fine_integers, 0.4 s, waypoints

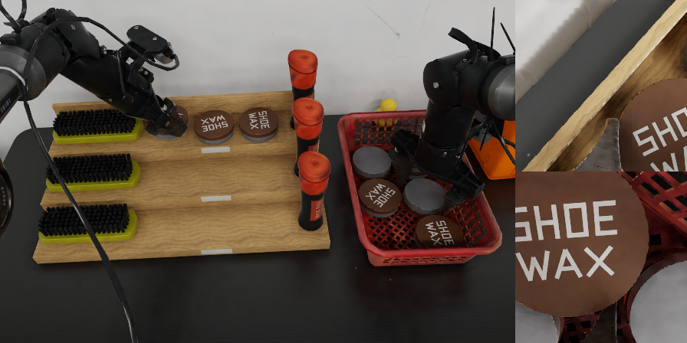R 418 -217 28, 3 -6 -100, -82 -58 1, 76. L 526 187 111, 32 -39 -86, -76 -65 1, 65. Camera 0 34 569, 66 2 -75, -3 -100 -4
41833,-21677,2771,27512,-14247,795,7580,52644,18698,11136,25717,-11734,6944,6547

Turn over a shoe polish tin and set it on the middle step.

41612,-21701,2044,27465,-14125,738,7552,52608,18696,9745,25740,-11730,6839,5480
